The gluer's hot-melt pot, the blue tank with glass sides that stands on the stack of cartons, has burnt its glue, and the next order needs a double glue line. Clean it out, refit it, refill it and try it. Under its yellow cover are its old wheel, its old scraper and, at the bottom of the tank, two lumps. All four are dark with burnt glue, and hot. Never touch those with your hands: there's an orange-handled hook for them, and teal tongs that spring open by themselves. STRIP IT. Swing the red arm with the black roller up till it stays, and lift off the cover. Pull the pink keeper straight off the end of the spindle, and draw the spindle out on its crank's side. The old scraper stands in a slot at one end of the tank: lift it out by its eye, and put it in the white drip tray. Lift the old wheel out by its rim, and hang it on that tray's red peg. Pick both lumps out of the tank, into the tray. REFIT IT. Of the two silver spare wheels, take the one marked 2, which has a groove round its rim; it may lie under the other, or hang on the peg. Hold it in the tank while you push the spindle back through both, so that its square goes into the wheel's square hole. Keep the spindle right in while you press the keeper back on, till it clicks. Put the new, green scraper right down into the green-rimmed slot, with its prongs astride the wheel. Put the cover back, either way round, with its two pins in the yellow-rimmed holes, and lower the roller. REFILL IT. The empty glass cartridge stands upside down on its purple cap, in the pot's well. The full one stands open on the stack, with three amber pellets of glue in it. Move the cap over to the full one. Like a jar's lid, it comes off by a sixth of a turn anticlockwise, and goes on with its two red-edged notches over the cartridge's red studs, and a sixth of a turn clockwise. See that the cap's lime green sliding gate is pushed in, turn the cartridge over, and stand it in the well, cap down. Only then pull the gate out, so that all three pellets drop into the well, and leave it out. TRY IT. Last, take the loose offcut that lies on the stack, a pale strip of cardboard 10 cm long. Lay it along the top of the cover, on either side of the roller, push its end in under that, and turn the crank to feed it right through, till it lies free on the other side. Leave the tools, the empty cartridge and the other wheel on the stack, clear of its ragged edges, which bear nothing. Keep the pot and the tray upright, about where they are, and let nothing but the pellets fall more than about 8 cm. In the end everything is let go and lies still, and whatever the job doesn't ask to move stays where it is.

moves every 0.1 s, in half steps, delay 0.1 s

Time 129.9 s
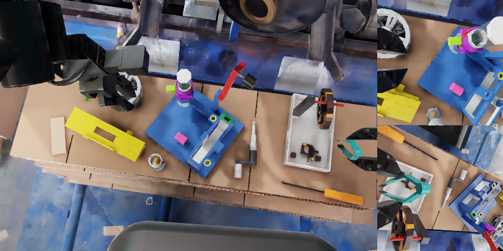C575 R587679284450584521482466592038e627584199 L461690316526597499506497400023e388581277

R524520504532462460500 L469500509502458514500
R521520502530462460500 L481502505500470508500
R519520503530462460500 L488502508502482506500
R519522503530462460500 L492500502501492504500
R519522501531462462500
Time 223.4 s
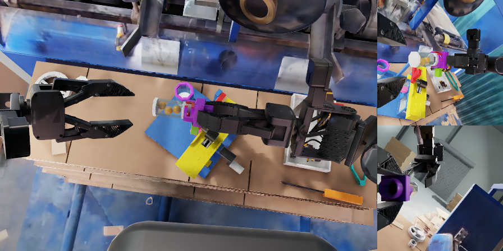C575 R501646295401498517509579561041e618610226 L472643297591540513486559420051e365582231

R504508499501498512490e494508508 L523492500506516490500
R499508498 L525508501
L518506497
L509502495
L503502497
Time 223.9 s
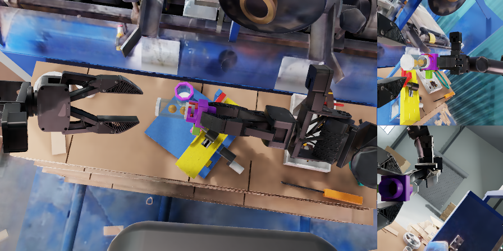C575 R502646295402493516504579562041e616612227 L476642297593536508483561423051e367585238

hold
hold
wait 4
L517506501
L532512503
L543514498
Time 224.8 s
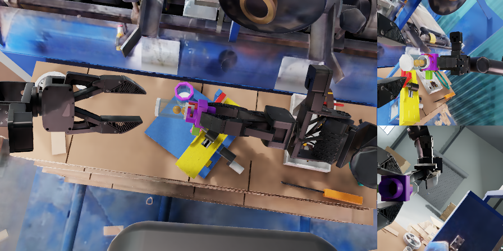C575 R502647295402493516504579562041e616613227 L481644298593536508483561423051e367586241

L548516499
L541514499
L530510498
L516506498
L506502498
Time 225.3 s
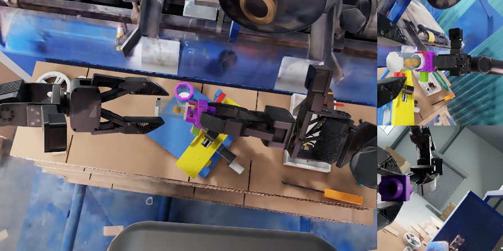C575 R502647295402493516504579562041e616613227 L488647298593536508483561423051e369588246

hold
hold
hold
L499500502502500501468
L499498502502500501468
L501496502500500500476
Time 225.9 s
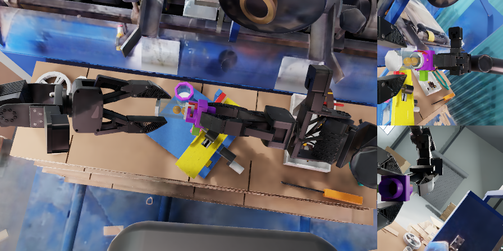C575 R502647295402493516504579561041e616613227 L488647298593536508483562423032e369588247

L501498502500500500489
L501498502500500500489
L501498502500500500489
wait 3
R500500500499500498514
R500500500499500498513
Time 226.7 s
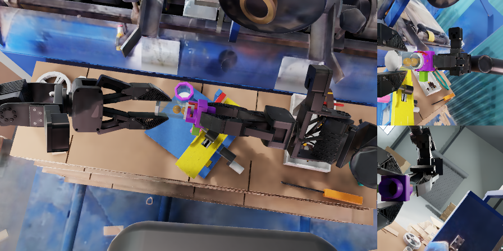C575 R502646295402493516504579561046e616612227 L488647298593536508483561423032e369588247

R500500500500500500510
hold
hold
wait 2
R520502496
R540504493
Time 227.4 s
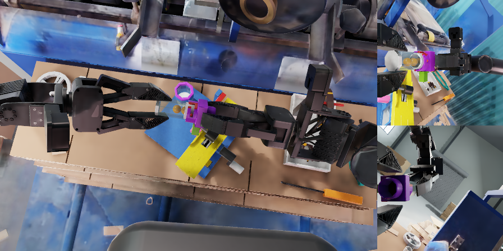C575 R503646295401492515503579562052e617611225 L488647298593536508483561423032e369588247

R565518488504502491500 L502496506507504509490
R578530480505502482500 L503492512511508518490
R562554470511502459500 L509476524522514533490
R540574464517500443500 L511470532530520546490
R530570460519498441500 L519456538534524546490
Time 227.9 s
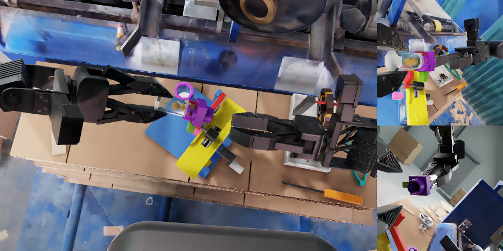C575 R519661288404524517529566569052e623602217 L488645303579561505455562436032e372586253

R530572460518500439500 L520458540535526548490
R528570461518500439500 L522470540535526550490
R528570459519498441500 L524482539535526550490
R528570461520498440500 L525502537533526549490
R526570459519500441500 L523518537533526549490
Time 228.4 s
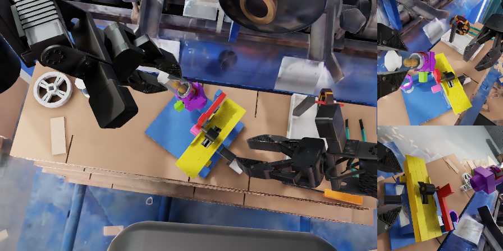C575 R528682279434570527559526577052e625596212 L491644314543589514417545467032e384583272

R518560462515498450500 L521538536531526551490
R513550465513496457500 L520550534529526552490
R507536475510498470500 L520556534529524552490
R498522480505498482500 L519558532529524552490
R501512489502500491500 L516564520521518538490e586492546
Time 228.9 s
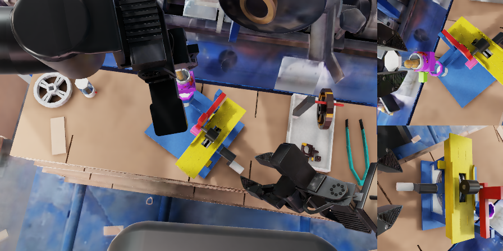C575 R533692273457584534562500578052e625598213 L493655323506594533401509492032e402581288

R495502495 L512572511510512522490e560504529
L501558504505504511490
L499544498
L499524496
L498510499
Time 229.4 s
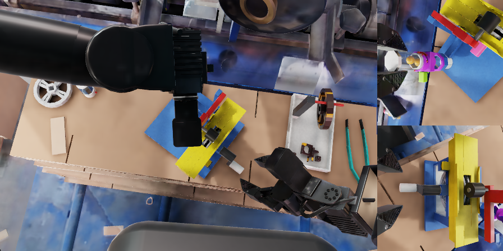C575 R532693273457584534562500578052e624599214 L495667324499593538400500497032e413582294

hold
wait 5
L500506500498500501490
L501512502496500499490
L500512500
L499510498
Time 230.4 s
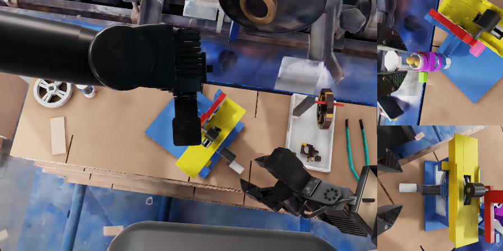C575 R532693273457584534562500578052e624599214 L495669325499593536400501497032e413583294

L499512498
L499512498
L499512498
L499514498
L500514500
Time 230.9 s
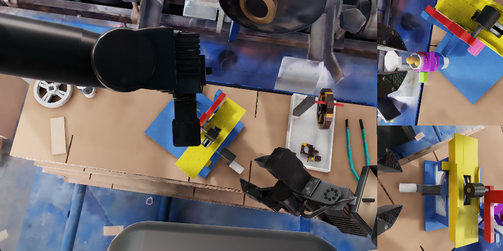C575 R532693273457584534562500578052e624599214 L495672325499593536400500497032e414584294

L500514500
L502508499
hold
hold
hold
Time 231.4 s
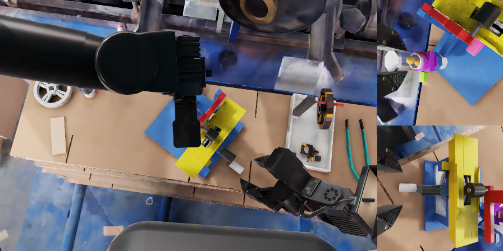C575 R532693273457584534562500578052e624599214 L495673325499593536400500497032e414585294

hold
L500500500500500500517
L500500500500500500517
L500500500500500500513
L500500500500500500505
hold
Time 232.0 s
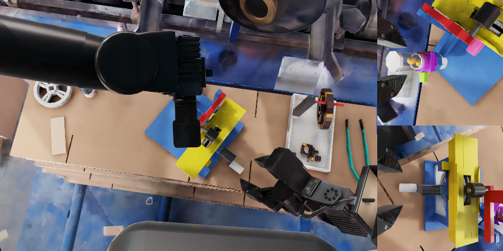C575 R532693273457584534562500578052e624599214 L495673325499593536400500497046e414585294

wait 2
L500482492
L500466485
L499462488491484490500
L493466491481466478500
L487482498476456474500
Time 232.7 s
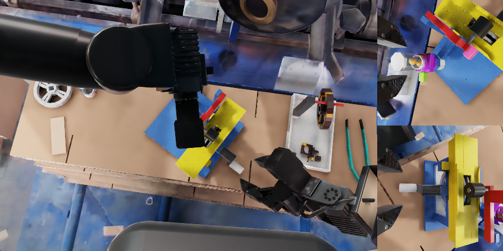C575 R532693273457584534562500578052e624599214 L494667322503596527402509480046e409585292

L483496499473452470500
L478502502473452470500
L470502504473452470500
L466502504471450471500
L462500505471448471500
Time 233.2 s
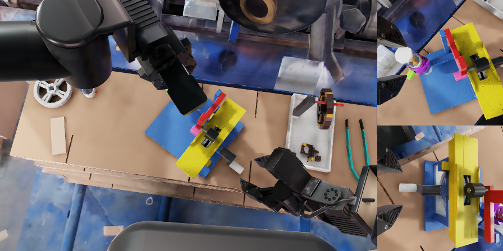C575 R532693273457584534562500578052e624599214 L490666321521597509422522441046e398589285

L460500505473450472500
L460502505473450472500
L462510505471450471500
L462518505471450471500
L468538505471450473500
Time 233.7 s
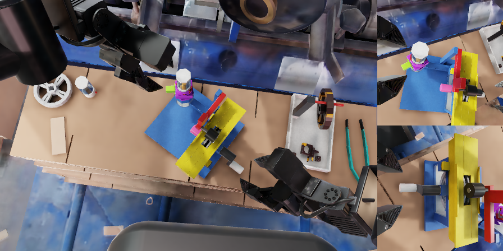C575 R532693273457584534562500578052e624599214 L482668323548588499468517407046e386594273

L473554501471452473500
L479560498474458476500
L481560497478464481500
L489544497484476486500
L491530496489484491500
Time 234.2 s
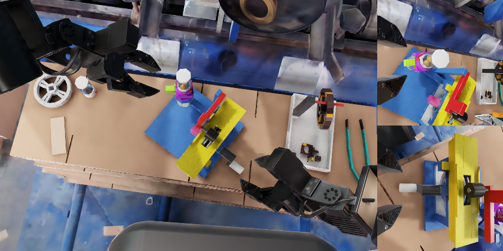C575 R532693273457584534562500578052e624599214 L479680323563577501500502400046e381598267

L496512499495492495500
L498504499
hold
hold
hold
L513512501500502500488
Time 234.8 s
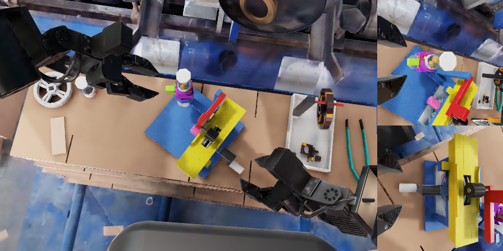C575 R532693273457584534562500578052e624599214 L479681323564577502503500400046e382600266

L523526500500504500488
L532536497500504500491
L534542496
L529536494
L523528493
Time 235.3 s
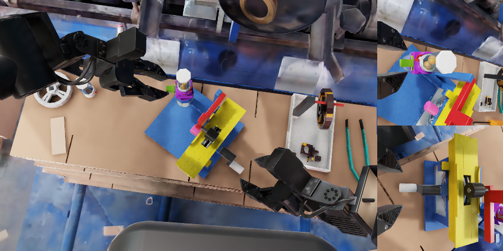C575 R532693273457584534562500578052e624599214 L485689323564577501501500400035e385604269

L512514497
L506506498
hold
hold
hold
L501502498500502500474
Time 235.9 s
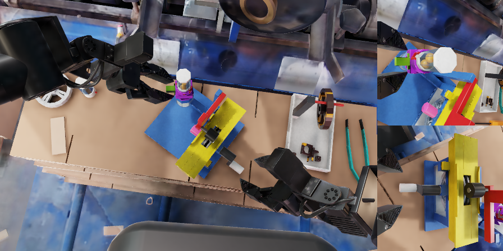C575 R532693273457584534562500578052e624599214 L487690323564577501501500400035e387605270

L499502498500502500474
L500502500500502500482
L501500498500502500489
L489500499500500500493
L479500500
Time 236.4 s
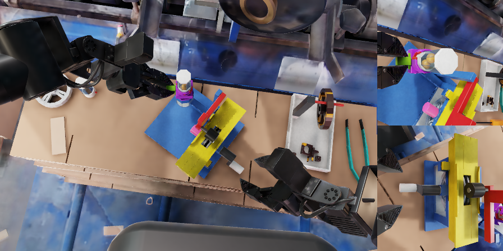C575 R532693273457584534562500578052e624599214 L486691323564577500500500400014e386605270

L469502500
L465502500
L463504500500500500506
L466504499
L477504500
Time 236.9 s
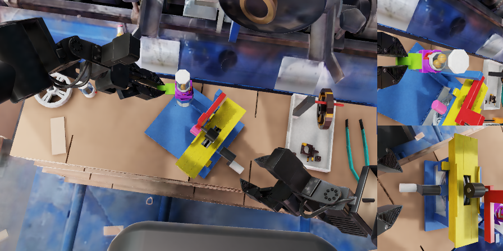C575 R532693273457584534562500578052e624599214 L480690323565576500500501400014e384604268

L487504499
L494502500
L494502500
L494502500
L494502500
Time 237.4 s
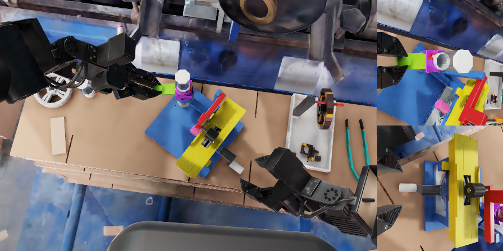C575 R532693273457584534562500578052e624599214 L479691323565576500500501400014e383603267

L496502499
L496502499
L496502499
L496502501
L496502501498500501533
L496502499498500501533
L501500502500500500525
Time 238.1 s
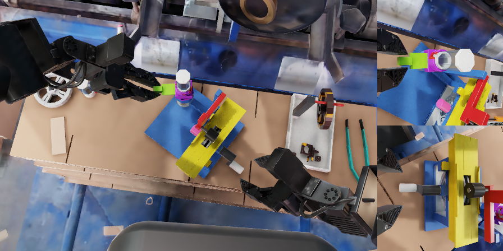C575 R532693273457584534562500578052e624599214 L478691323565576500500500400037e383603267

L502500501500500500510
hold
hold
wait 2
L487484499
L475470501
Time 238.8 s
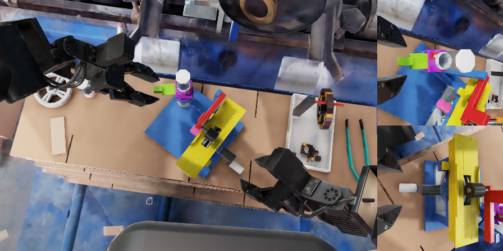C575 R532693273457584534562500578052e624599214 L478690322565576499499500400046e382602266

L446466492506512507500
L424468482512526513500
L412490469518540520500
L412510461523550523500
L412520452521552523500
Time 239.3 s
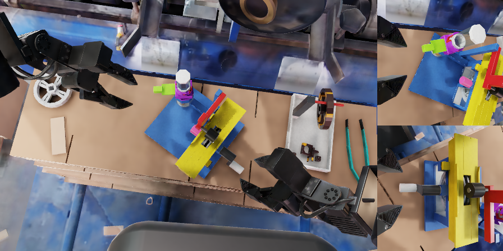C575 R532693273457584534562500578052e624599214 L460687316552585492469510405046e376596260

L410520453522552525500
L410520455522554525500
L414518452522554525500
L412518452522552525500
L414518452520554526500
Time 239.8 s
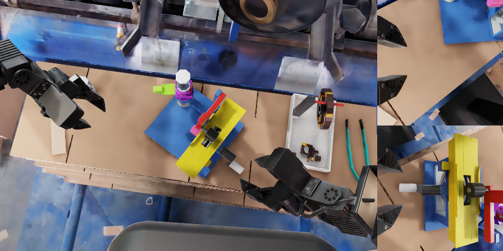C575 R532693273457584534562500578052e624599214 L434693303523597492421514441046e371591251

L412518452520554526500
L414518452522554525500
L423516457519546522500
L436514458514538519500
L456510469510526512500
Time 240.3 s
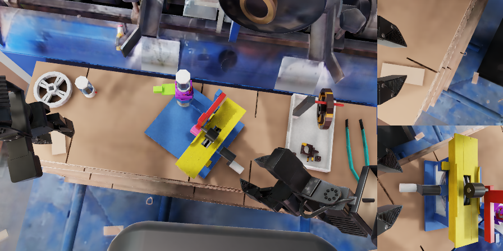C575 R532693273457584534562500578052e624599214 L415697294502600505402503481046e368586243

L470506475504518507500
L484502486502510506500
L495500491
L499500496
hold
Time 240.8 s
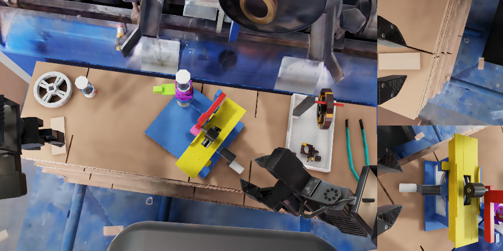C575 R532693273457584534562500578052e624599214 L412698291499600507401500487046e367585241

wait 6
L502518499
L502536501500498500500
L506548500
L504552501
L504544501
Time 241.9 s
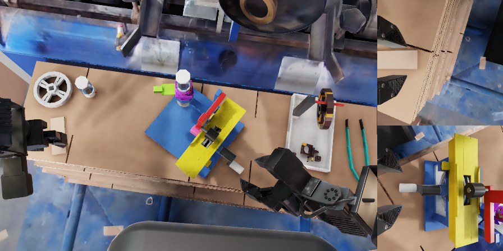C575 R532693273457584534562500578052e624599214 L412706292499600507401500486046e368588243

L504534499
L504516501
L504506499
L504502501
hold
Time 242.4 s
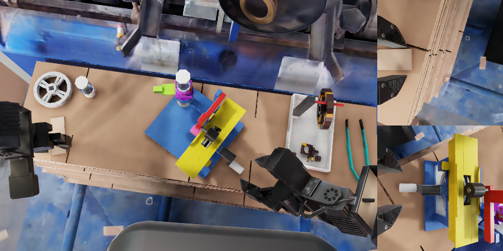C575 R532693273457584534562500578052e624599214 L412711292499600507401500486046e369590246

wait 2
L502504501
L502506499
L502506499
L502506499
L500504500
L500500500
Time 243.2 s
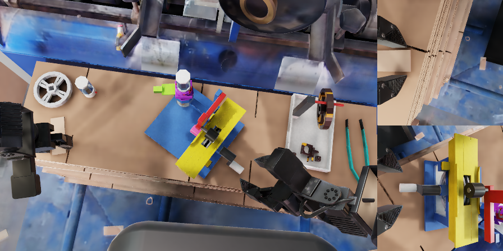C575 R532693273457584534562500578052e624599214 L412711292499600506401500486046e369590246

hold
L500498500
L499496498
L499494498
L498496501
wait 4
L501496502500500500483
L501496504500500500483
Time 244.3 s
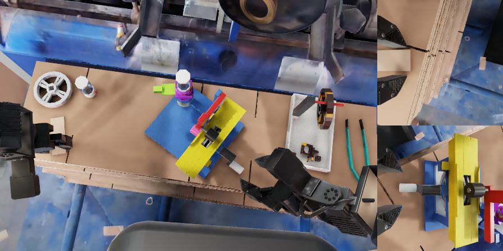C575 R532693273457584534562500578052e624599214 L412711292499600506401500487043e369590246

L501498504502500499487
L501500502502500499495
L500480500500500500495
L501460498500500500495
L507438502502500499505
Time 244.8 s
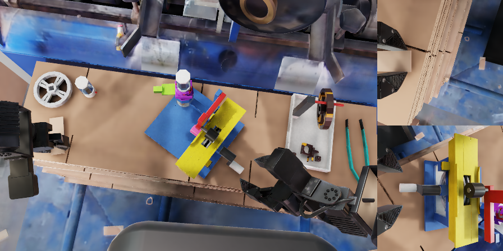C575 R532693273457584534562500578052e624599214 L412707292499600507401500487035e368589244

L511424501500502500500
L547430491502514499500
L582442481504524499500
L611456465499532498500
L619464466499534498500
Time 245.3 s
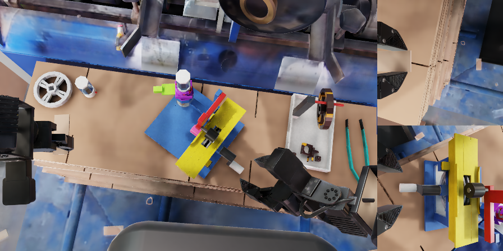C575 R532693273457584534562500578052e624599214 L429691286499600506400499504035e369588246

L625468465501536498500
L625468463501536498500
L626468460499536498500
L626468460499536498500
L627468458501536496500
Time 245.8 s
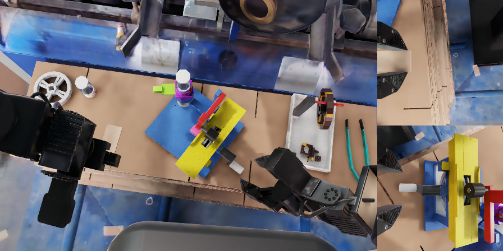C575 R532693273457584534562500578052e624599214 L455683278500600507405498530035e378595262

L627468458501536496500
L623468457499536498500
L623468459499536498500e618514600
L607478468499532498500e613502582
L586488480502526499500
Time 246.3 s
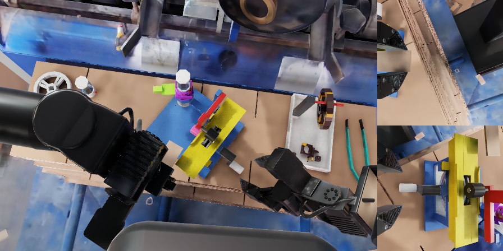C575 R532693273457584534562500578052e624599214 L487676268504600505419500559035e400602283

L550510492502514499500
L522526498
L504520499e510496507
L501508496e506490507
hold
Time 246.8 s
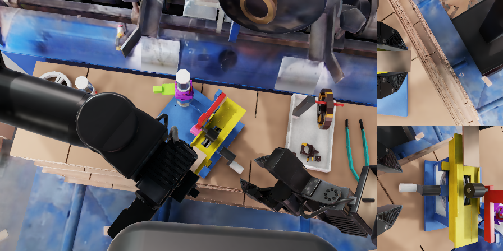C575 R532693273457584534562500578052e624599214 L491679268504600506421500562035e410603289

hold
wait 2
L508504506497500503500
L514506513493498504500
L519506522
L519502524
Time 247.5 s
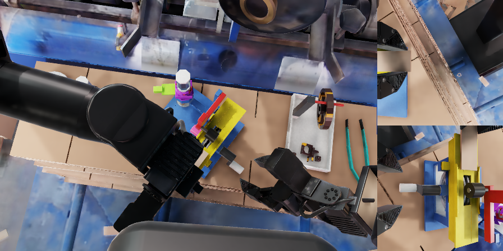C575 R532693273457584534562500578052e624599214 L493680269502600503421500561035e413602290

L516500520
L516498520
L517498522e520484513
L519498522e520484513
L512500521
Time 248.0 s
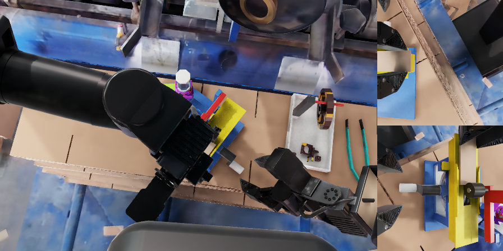C575 R532693273457584534562500578052e624599214 L498680274503600503421500561035e416600292

L513500517
L507500510
L504500505
hold
hold
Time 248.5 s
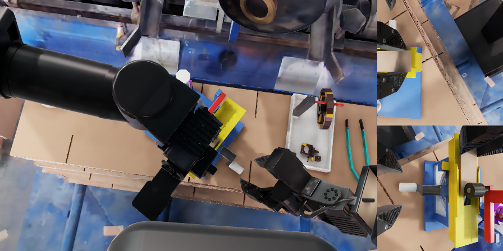C575 R532693273457584534562500578052e624599214 L499680276502600503421500561035e419599293

hold
hold
hold
hold
hold
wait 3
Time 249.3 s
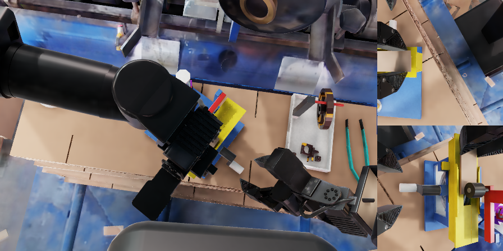C575 R532693273457584534562500578052e624599214 L499680277502600503421500561035e419599293

hold
R496508501500498500487 L500500500500500500516
R490514503500498500487 L500500500500500500516
R485528506500500500490 L496482495500500500512
R481540514 L491462490500500500505
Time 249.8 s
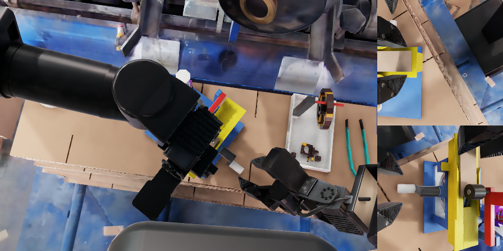C575 R530695274457584534562500579041e623602216 L499679276502600503421500561048e416598292

R480540512 L460452511499494502500
R484534511 L428452533499488502500
R488526510 L408462557501484502500
R491522507 L400472564499482502500
R495514504 L409478561498482501500
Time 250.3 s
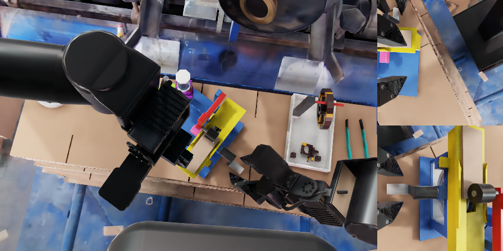C575 R526703277457584534562500579041e620608220 L482669283500600500416500555049e404591288

R500506500 L422482553498484501500e439466461
L444486537501488502500e461474474
L460490528501492502500
L480496512
L493500504
